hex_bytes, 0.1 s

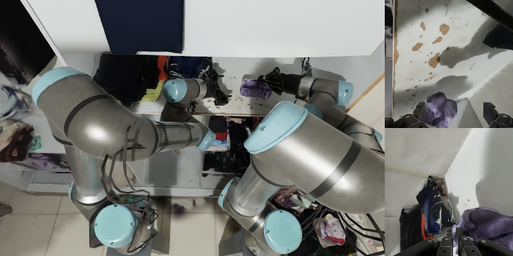R 292 701 652, -63 46 62, 44 87 -20, 9. L 147 736 639, 68 52 52, -35 -39 85, 88. Camera 842, 0 86 51, 100 0 0

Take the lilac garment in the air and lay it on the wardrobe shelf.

800800800800800800FFF7D47E88438C17B66B6000
